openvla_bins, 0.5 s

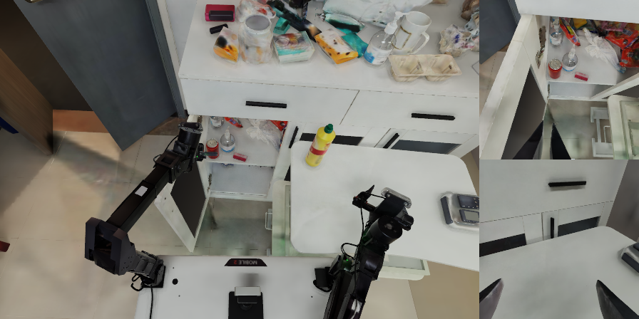R 457 112 834, 52 -63 57, 84 47 -25, 87. L -155 -38 939, 4 -22 97, 100 6 -3, 5. Camera 949, 2 -50 -87

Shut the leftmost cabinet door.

128 127 128 127 127 128 255 29 147 125 107 127 127 2
